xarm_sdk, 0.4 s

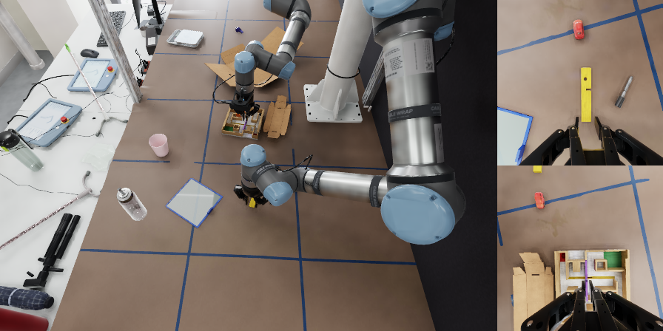R 423 168 55, -1 0 -100, 98 -18 -1, 11. L 381 595 24, 0 0 -100, -96 28 0, 36. Camera 372 1111 1020, 2 -57 -82, -100 -3 -1
right.set_servo_cartesian([422.7, 168.4, 55.2, -179.6, -0.2, 79.4])
right.set_gripper_position(111)
left.set_servo_cartesian([380.9, 594.8, 24.0, -180.0, -0.1, -106.2])
left.set_gripper_position(352)

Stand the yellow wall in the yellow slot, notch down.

right.set_servo_cartesian([422.8, 168.3, 55.2, -179.6, -0.2, 79.4])
right.set_gripper_position(115)
left.set_servo_cartesian([380.8, 594.6, 17.0, -179.9, -0.2, -106.2])
left.set_gripper_position(351)
